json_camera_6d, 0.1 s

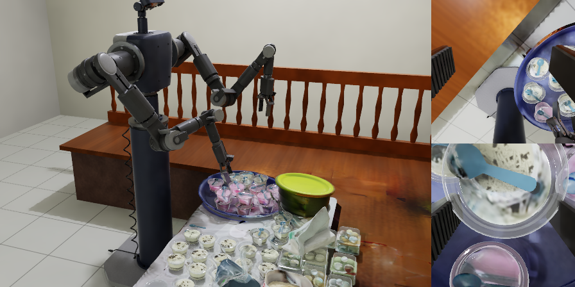R 73 175 2034, 34 90 28, -16 35 -92, 68. L 253 -157 2206, -5 93 37, 35 36 -86, 75. Camera 945, 0 -94 -34
{"right": {"position": [0.073, 0.175, 2.034], "rotation": [0.925, -0.272, -0.266, -0.162, 0.352, -0.922], "gripper": 0.068}, "left": {"position": [0.253, -0.157, 2.206], "rotation": [0.937, -0.087, 0.339, 0.347, 0.362, -0.865], "gripper": 0.075}}

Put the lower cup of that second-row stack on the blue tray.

{"right": {"position": [0.072, 0.207, 2.044], "rotation": [0.926, -0.267, -0.268, -0.167, 0.345, -0.923], "gripper": 0.064}, "left": {"position": [0.252, -0.154, 2.206], "rotation": [0.937, -0.088, 0.338, 0.346, 0.361, -0.866], "gripper": 0.075}}
